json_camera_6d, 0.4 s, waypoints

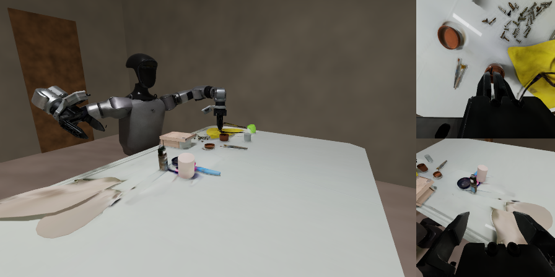R -356 -19 651, 81 58 9, -10 30 -95, 81. L 58 -54 1064, -1 98 19, -4 -19 98, 5. Camera 317, 0 -96 -28
{"right": {"position": [-0.356, -0.019, 0.651], "rotation": [0.583, -0.756, -0.299, -0.104, 0.295, -0.950], "gripper": 0.081}, "left": {"position": [0.058, -0.054, 1.064], "rotation": [-0.999, -0.007, -0.045, -0.043, -0.186, 0.982], "gripper": 0.005}}

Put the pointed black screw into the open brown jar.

{"right": {"position": [-0.356, -0.019, 0.651], "rotation": [0.583, -0.756, -0.298, -0.103, 0.295, -0.950], "gripper": 0.081}, "left": {"position": [0.077, -0.049, 1.069], "rotation": [-0.998, 0.040, -0.049, -0.055, -0.171, 0.984], "gripper": 0.000}}
